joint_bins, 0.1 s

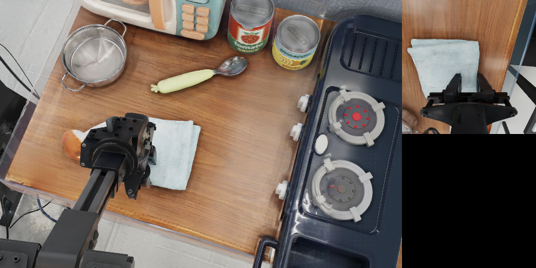R joints 12 11 36 2 42 -88, 259 55 27, 1 0 -100, -99 -13 -1, 29. Camera 84 -92 771, 32 11 -94, 32 -95 0

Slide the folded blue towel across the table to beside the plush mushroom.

128 125 127 128 131 128 205
